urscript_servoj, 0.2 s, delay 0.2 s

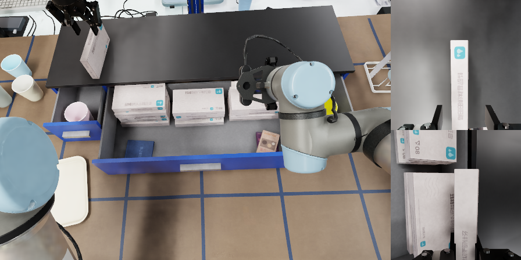R joints 97 -84 120 -161 -94 -85, 585 -193 206, 57 0 -82, 82 0 57, 20. L joints -84 -127 -50 -94 90 11, 756 312 271, 0 0 -100, -10 -100 0, 50. Camera 177 -20 808, 41 4 -91, -2 -100 -5
servoj([1.6845, -1.4626, 2.0886, -2.8144, -1.6421, -1.4821]) # right
rq_move(196) # right
servoj([-1.4709, -2.2134, -0.8695, -1.6325, 1.5705, 0.1926]) # left
rq_move(110) # left

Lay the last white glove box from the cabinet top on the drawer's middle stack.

servoj([1.6884, -1.4585, 2.0980, -2.8302, -1.6453, -1.4791]) # right
rq_move(226) # right
servoj([-1.4645, -2.2231, -0.8521, -1.6423, 1.5704, 0.1989]) # left
rq_move(109) # left
